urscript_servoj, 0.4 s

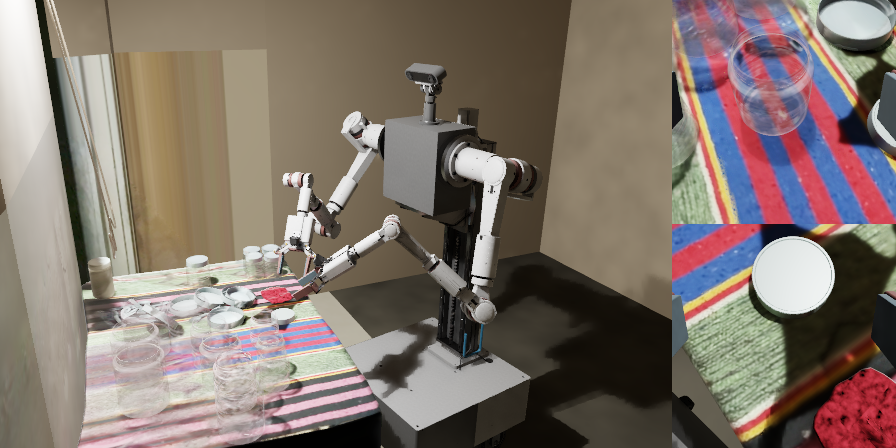R joints 134 -99 -109 -93 19 103 -10, 579 -9 118, 42 37 -83, 67 -74 1, 78. L joints -107 -79 122 -125 -18 77 -6, 662 173 167, 64 -49 -59, -61 -79 -1, 78. Torso joints 527. Base. Camera 1373 1481 905, -51 -79 -34, -84 54 0
servoj([2.3474, -1.7222, -1.9104, -1.6185, 0.3303, 1.8016, -0.1784]) # right
rq_move(0) # right
servoj([-1.8721, -1.3769, 2.1358, -2.1731, -0.3072, 1.3525, -0.1079]) # left
rq_move(0) # left
set_torso([0.527])
set_base([0.000, 0.000, 0.0000])

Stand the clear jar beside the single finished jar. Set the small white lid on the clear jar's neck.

set_base([0.017, -0.009, 0.0157])
